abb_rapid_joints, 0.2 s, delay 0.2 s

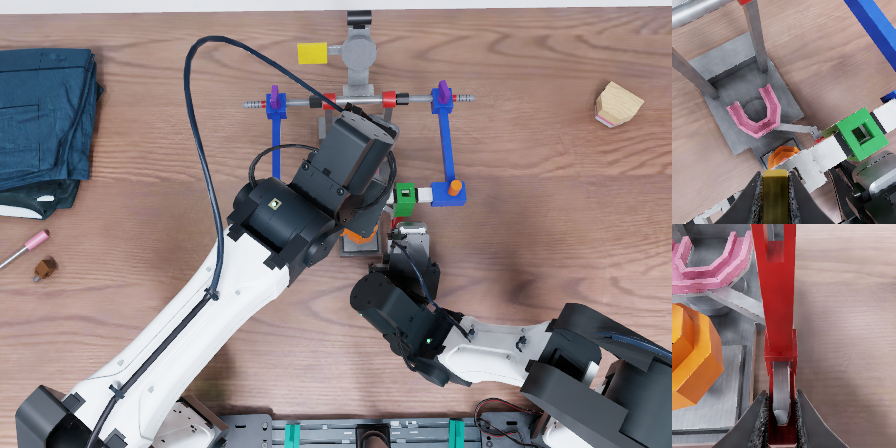R joints 56 98 28 24 45 37, 285 -41 47, 87 1 -50, 0 -100 -1, 12. L joints -40 83 77 -46 -7 -7, 313 25 231, 54 -28 -79, -48 -88 -2, 11. Camera 22 55 891, 33 0 -94, -1 -100 0
T_ROB_R: MoveAbsJ [56.3,97.9,28.1,24.4,45.4,36.8], vmax, fine, tool0;
T_ROB_R: g_MoveTo 12.3;
T_ROB_L: MoveAbsJ [-39.9,83.4,76.6,-46.3,-6.6,-7.3], vmax, fine, tool0;
T_ROB_L: g_MoveTo 11.3;

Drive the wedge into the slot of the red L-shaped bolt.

T_ROB_R: MoveAbsJ [56.6,94.5,28.5,21.4,45.3,36.6], vmax, fine, tool0;
T_ROB_R: g_MoveTo 0.0;
T_ROB_L: MoveAbsJ [-39.7,83.4,73.1,-44.8,-5.5,-7.2], vmax, fine, tool0;
T_ROB_L: g_MoveTo 0.0;
